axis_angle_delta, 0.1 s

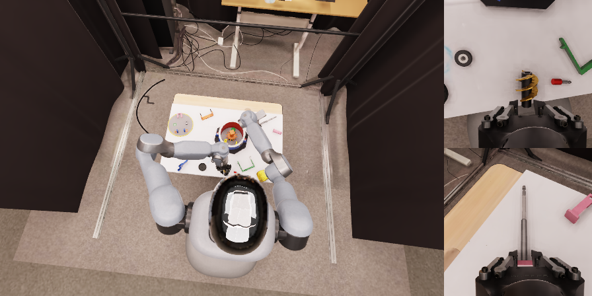R 655 -166 13, 32 -34 -88, -83 -55 -9, 22. L 284 34 29, -20 -14 -97, -10 -98 16, 26. Camera -1 42 1400, 31 2 -95, 10 -99 1

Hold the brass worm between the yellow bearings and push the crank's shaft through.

right position: 0.3 -0.3 -0.1; rotation: -0.77 -0.44 0.47 0.6; gripper: 2.2
left position: -0.2 -0.1 -0.4; rotation: -0.38 0.83 -0.40 0.2; gripper: 2.7
